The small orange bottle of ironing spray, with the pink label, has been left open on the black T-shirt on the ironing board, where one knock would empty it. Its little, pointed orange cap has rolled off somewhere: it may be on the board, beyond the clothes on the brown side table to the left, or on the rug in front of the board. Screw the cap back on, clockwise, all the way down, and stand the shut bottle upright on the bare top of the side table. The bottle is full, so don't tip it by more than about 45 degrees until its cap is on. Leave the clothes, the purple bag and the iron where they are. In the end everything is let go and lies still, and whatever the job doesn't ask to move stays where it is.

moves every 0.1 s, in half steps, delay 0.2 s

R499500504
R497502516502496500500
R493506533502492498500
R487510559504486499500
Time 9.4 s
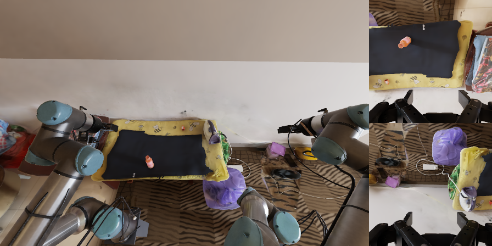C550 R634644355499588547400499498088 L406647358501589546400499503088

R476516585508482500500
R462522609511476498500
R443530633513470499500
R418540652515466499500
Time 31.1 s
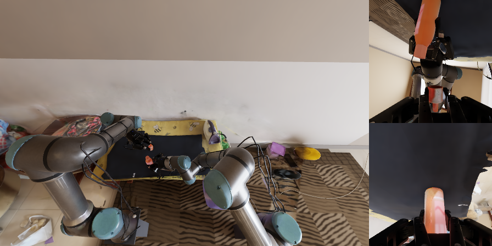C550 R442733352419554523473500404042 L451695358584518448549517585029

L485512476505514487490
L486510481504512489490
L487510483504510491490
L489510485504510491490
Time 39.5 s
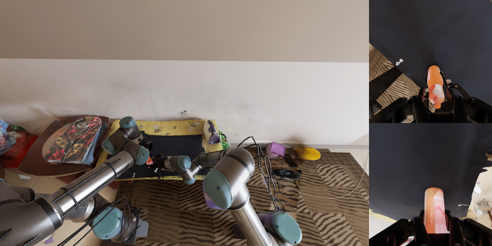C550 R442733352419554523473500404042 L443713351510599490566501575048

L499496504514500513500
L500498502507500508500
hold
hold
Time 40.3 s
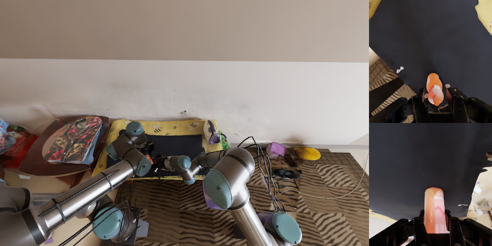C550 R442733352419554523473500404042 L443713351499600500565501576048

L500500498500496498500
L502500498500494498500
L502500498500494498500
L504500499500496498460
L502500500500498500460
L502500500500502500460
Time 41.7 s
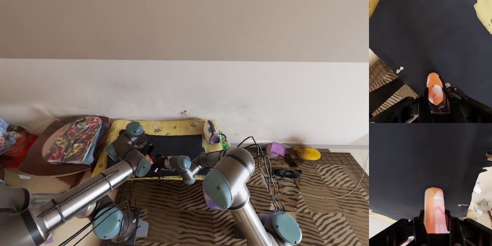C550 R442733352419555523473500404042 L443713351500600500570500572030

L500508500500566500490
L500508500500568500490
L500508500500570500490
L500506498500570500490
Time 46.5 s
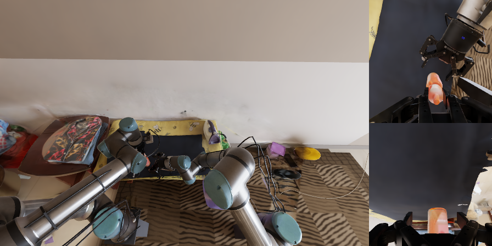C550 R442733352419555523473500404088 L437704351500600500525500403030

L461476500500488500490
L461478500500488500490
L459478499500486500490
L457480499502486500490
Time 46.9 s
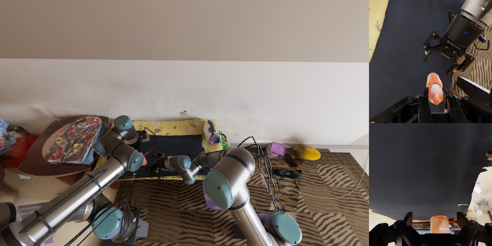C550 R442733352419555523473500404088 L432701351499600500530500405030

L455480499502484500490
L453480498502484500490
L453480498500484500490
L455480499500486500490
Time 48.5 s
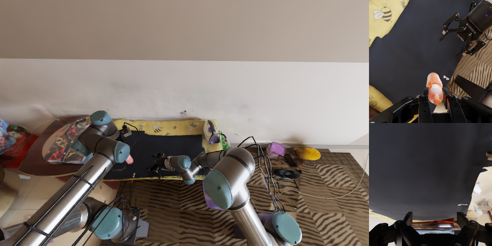C550 R442733352419555523473500404088 L411692350500600500552500415030

L453480498500484500490
L453480498500484500490
L453480498500484500490
L455482499500486500490
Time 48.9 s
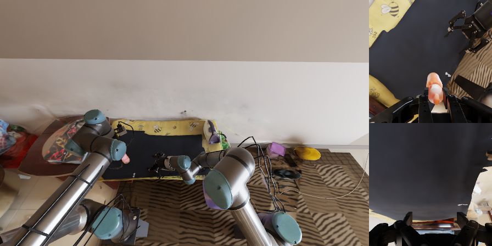C550 R442733352419555523473500404088 L405690350500600500557500418030

L455482499500486500490
L455482499500486500490
L455482501500486500490
L453482500500484500490
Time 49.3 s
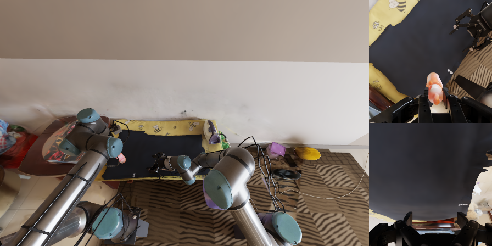C550 R442733352419555523473500404088 L400688349500600500562500422030

L453482500500484500490
L453482498500484500490
L453482498500484500490
L455482499500486500490
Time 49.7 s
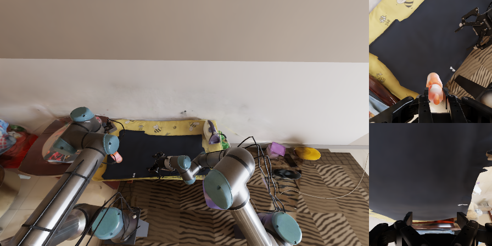C550 R442733352419555523473500404088 L394686349500600500567500426030

L455482499500486500490
L455482499500486500490
L453484498500484500490
L453484500500484500490
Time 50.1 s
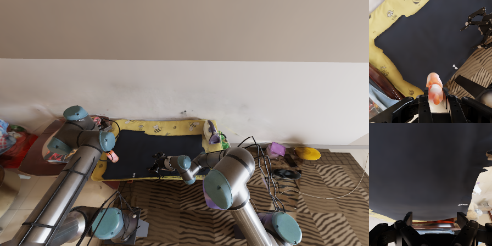C550 R442733352419555523473500404088 L389684349500600500571500430030

L453484500500484500490
L453484500500484500490
L451484500500484500490
L453484498500484500490
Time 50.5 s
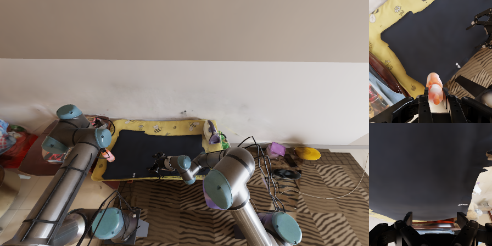C550 R442733352419555523473500404088 L383682349500600500576500435030

L453484498500484500490
L453484498500484500490
L453486500500484500490
L453486500500484500490
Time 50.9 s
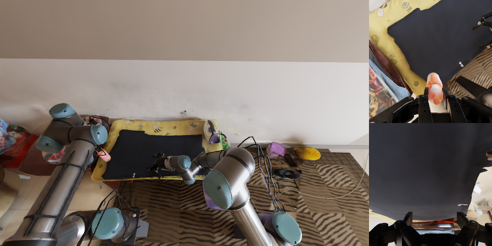C550 R442733352419555523473500404088 L377680348500600500580500440030

L453486500500484500490
L451486500500484500490
L451486500500484500490
L453486500500484500490
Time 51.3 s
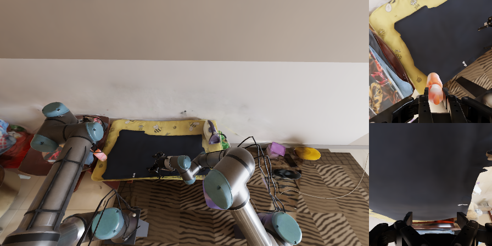C550 R442733352419555523473500404088 L372679348500600500584500445030

L453488500500484500490
L453488500500484500490
L453488500500484500490
L451488500500484500490
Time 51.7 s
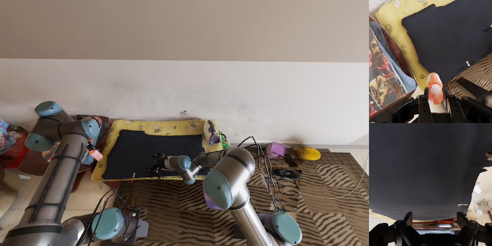C550 R442733352419555523473500404088 L366677348500600500587500451030

L451488500500484500490
L451490500500484500490
L451490500500484500490
L453490500500484500490
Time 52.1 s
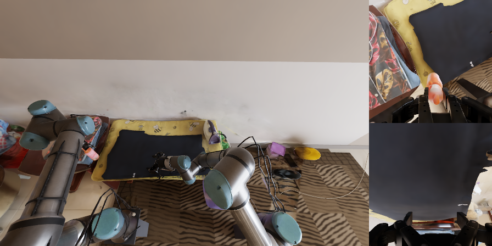C550 R442733352419555523473500404088 L360676348500600500590500457030

L453490500500484500490
L451490500500484500490
L451490500500484500490
L451492500500484500490
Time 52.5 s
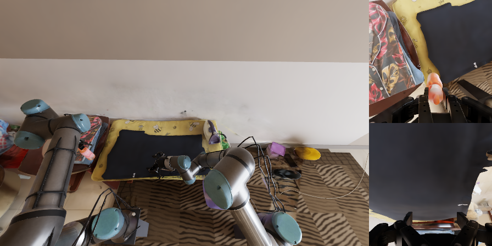C550 R442733352419555523473500404088 L355675348500600500593500463030

L451492500500484500490
L451492500500484500490
L451492500500484500490
L451492500500484500490
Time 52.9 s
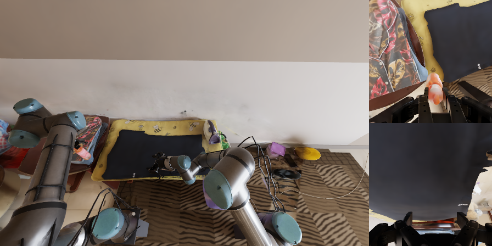C550 R442733352419555523473500404088 L349674348500600500595500469030

L451492500500484500490
L451492500500482500490
L451494502500482500490
L451494502500482500490
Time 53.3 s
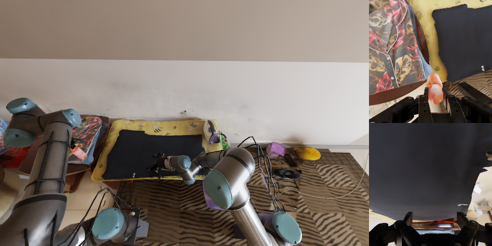C550 R442733352419555523473500404088 L343673348500600500597500475030

L451494502500482500490
L451494502500484500490
L451494500500484500490
L451494500500484500490
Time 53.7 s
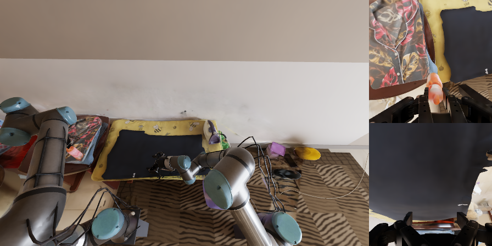C550 R442733352419555523473500404088 L337672348500600500598500482030

L451494500500484500490
L451496500500484500490
L451496502500482500490
L451496502500482500490
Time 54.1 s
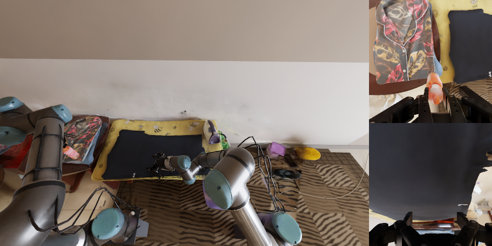C550 R442733352419555523473500404088 L331672348500600500599500489030

L449496501500482500490
L449498501500482500490
L449498501500484500490
L451498500500484500490
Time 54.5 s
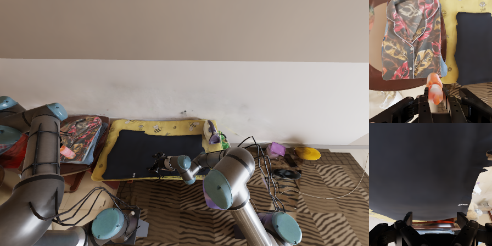C550 R442733352419555523473500404088 L325671348500600500600500496030

L451498500500484500490
L451498500500484500490
L451498502500482500490
L451498502500482500490
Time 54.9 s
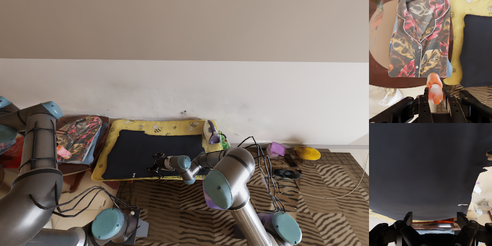C550 R442733352419555523473500404088 L320671348500600500600500503030

L451498502500482500490
L451500502500482500490
L451500502500482500490
L451500502500484500490
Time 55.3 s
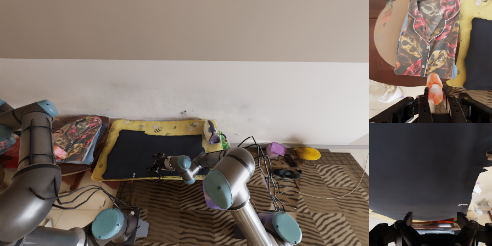C550 R442733352419555523473500404087 L314671348500600500600500510030

L451500502500484500490
L451500502500484500490
L451500502500484500490
L451500502500482500490
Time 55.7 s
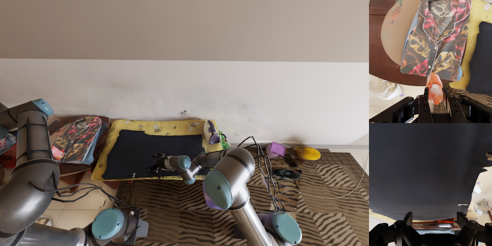C550 R442733352419555523473500404087 L308671348500600500599500517030

L449500501500482500490
L449500501500482500490
L449500501500482500490
L451500500500484500490
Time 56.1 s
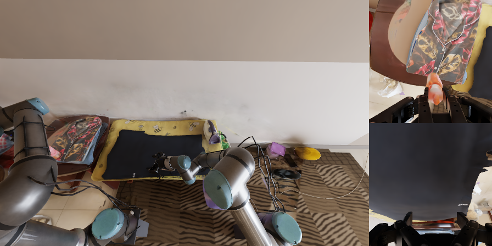C550 R442733352419555523473500404087 L302671348500600500597500524030

L451500500500484500490
L451500500500484500490
L451500502500484500490
L451500502500482500490
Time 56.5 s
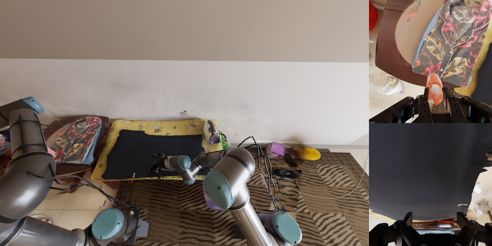C550 R442733352419555523473500404087 L296671348500600500595500530030

L451500502500482500490
L449500501500482500490
L449500501498482500490
L451500502498484500490
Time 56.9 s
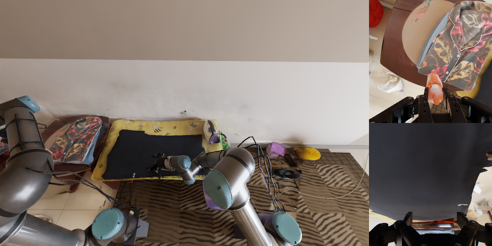C550 R442733352419555523473500404087 L290671349499600500593500537030

L451500502500484500490
L451502502500484500490
L451502502500482500490
L451502502500482500490
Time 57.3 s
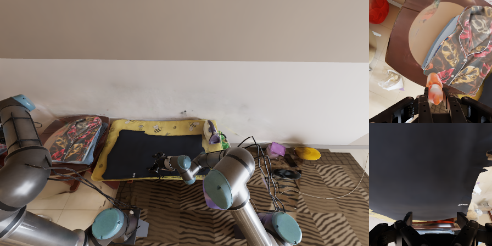C550 R442733352419555523473500404087 L284671349500600500590500543030

L451502502500482500490
L449502501500482500490
L449504501500482500490
L451504500500484500490
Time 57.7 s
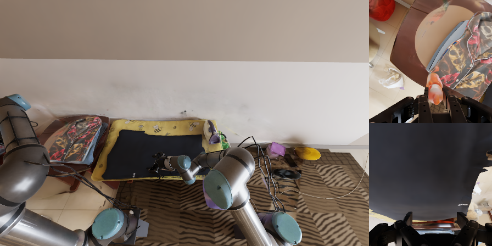C550 R442733352419555523473500404087 L278671349500600500587500549030

L451506502500484500490
L453506502500484500490
L451508502500484500490
L450510504500482500490
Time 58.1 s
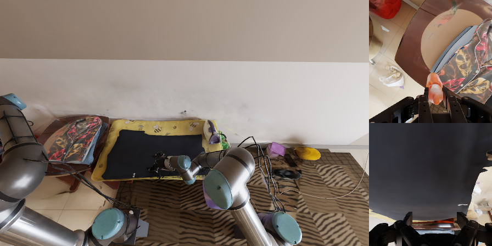C550 R442733352419555523473500404087 L273672349500600500583500555030

L450510504500482500490
L450510504500482498490
L450510504500482498490
L453510502500484498490
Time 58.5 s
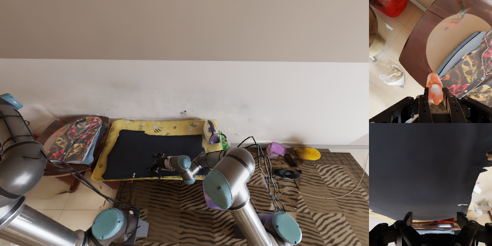C550 R442733352419555523473500404087 L267673349499600500579500561030

L454512504500484500490
L454516504500484500490
L454518504500484500490
L454520504500484500490
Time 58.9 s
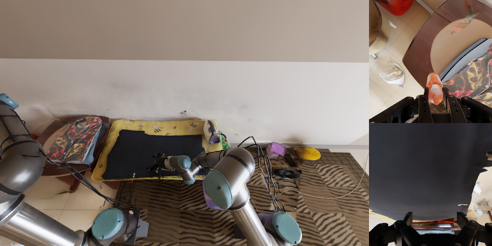C550 R442733352419555523473500404087 L261674350500600500575500566030

L454520504500484500490
L456518505498486500490
L460518504498486500490
L462516504498488500490
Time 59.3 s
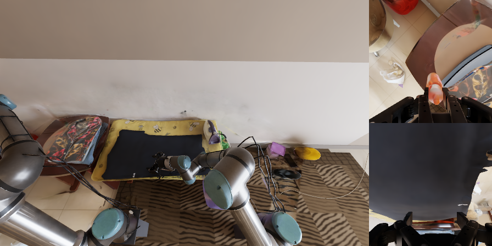C550 R442733352419555523473500404087 L256676350500600500570500571030

L467514503500488500490
L475512503500490500490
L477510501500492500490
L479510502500492500490
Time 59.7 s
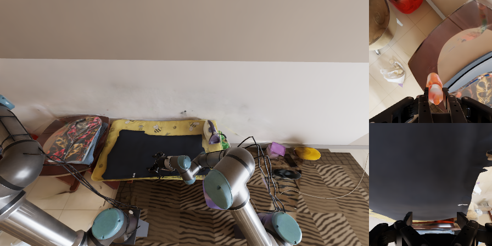C550 R442733352419555523473500404087 L251678351500600500567500574030

L479510502500492500490
L479510502500492500490
L481510502500494500490
L481510502500494500490
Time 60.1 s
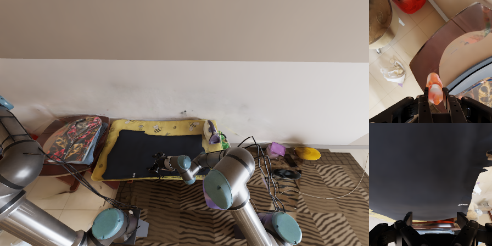C550 R442733352419555523473500404087 L249679351500600500564500577030

L483508503
L485508503500494500490
L487508503
L487506501
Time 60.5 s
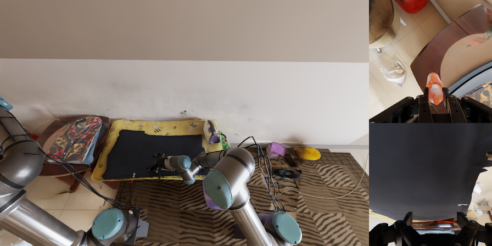C550 R442733352419555523473500404087 L247680351500600500563500578030

L489506502
L489506502500496500490
L492506500
L492506500
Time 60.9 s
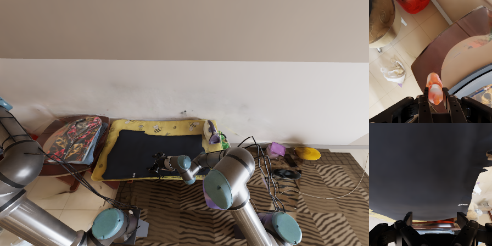C550 R442733352419555523473500404087 L246680352500600500562500579030

L492504500
L492504500500496500490
L491504502
L491504502
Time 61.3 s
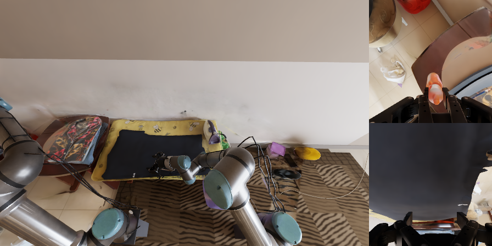C550 R442733352419555523473500404087 L245681352500600500561500579030

L491504502
L492506500500496500490
L492506500
L494504501
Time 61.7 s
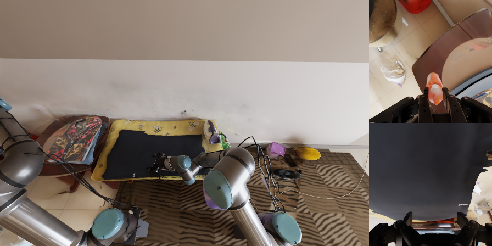C550 R442733352419555523473500404087 L244681352500600500560500580030

L496504501
hold
hold
hold
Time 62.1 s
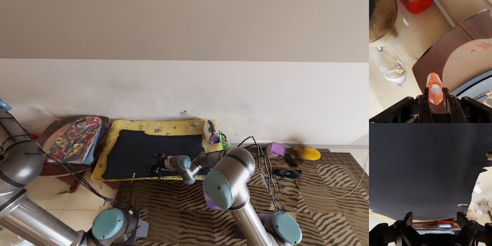C550 R442733352419555523473500404087 L243682352500600500559500581030

R504496499 L498512500
R509494498 L498524500
R515490497 L500536500
R517486496 L500544500
R520484494 L500546500
R515486495 L500532500
R515486495 L502530500
